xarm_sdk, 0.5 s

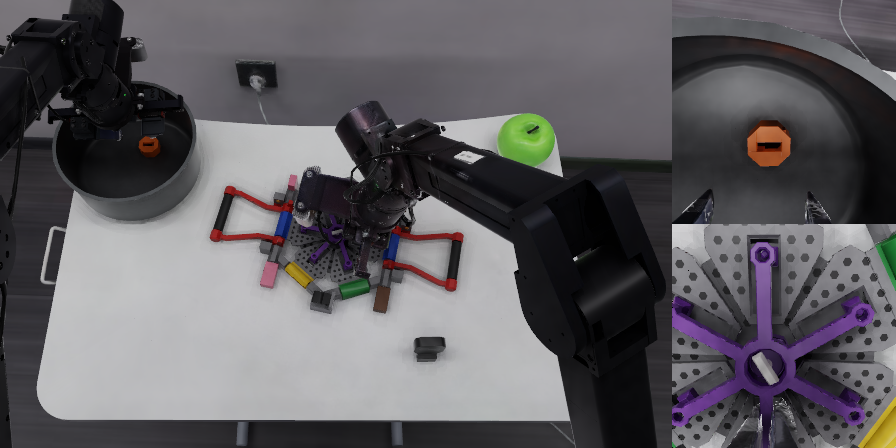R 380 -59 30, 4 20 -98, 98 -22 -1, 5. L 518 254 68, 21 -5 -98, 6 -100 7, 42. Camera 19 -13 841, 42 -2 -91, 0 -100 2
right.set_servo_cartesian([380.1, -58.6, 29.6, -179.5, -11.9, 77.2])
right.set_gripper_position(50)
left.set_servo_cartesian([518.0, 254.0, 67.8, 176.1, -12.1, 4.1])
left.set_gripper_position(405)

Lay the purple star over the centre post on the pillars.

right.set_servo_cartesian([379.6, -59.0, 25.8, -179.6, -11.9, 77.4])
right.set_gripper_position(170)
left.set_servo_cartesian([518.1, 254.0, 68.0, 176.0, -12.1, 4.1])
left.set_gripper_position(409)
